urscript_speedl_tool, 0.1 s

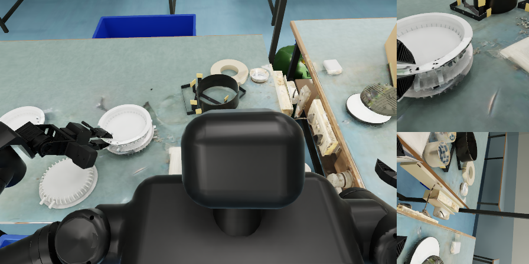R 478 625 422, -37 28 88, 91 -4 40, 94. L -316 700 543, 40 73 56, -43 69 -59, 13. Camera 769, -2 78 63, 100 3 0

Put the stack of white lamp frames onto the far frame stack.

speedl(in_tool([0.000, 0.000, 0.000, 0.00, 0.00, 0.00]), a=5) # right
rq_move(0) # right
speedl(in_tool([-0.001, 0.009, 0.004, 0.00, 0.00, 0.00]), a=5) # left
rq_move(255) # left
